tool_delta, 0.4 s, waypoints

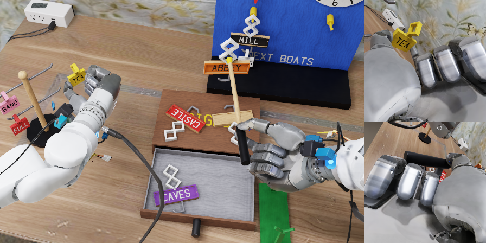R 107 630 457, -88 -4 48, 8 -99 7, 13, tips -39 -149 231, -39 -171 232, -15 -140 134, 6 -140 130, 26 -146 123. L -241 715 663, -67 3 74, 74 1 67, 39, tips -44 147 226, -44 199 227, -16 156 126, 5 157 121, 24 162 112. Camera 883, 0 80 60, 100 0 0

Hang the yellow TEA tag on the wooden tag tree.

R500500500500500500487t500500500i500500500r500500500 L500493521501500500487
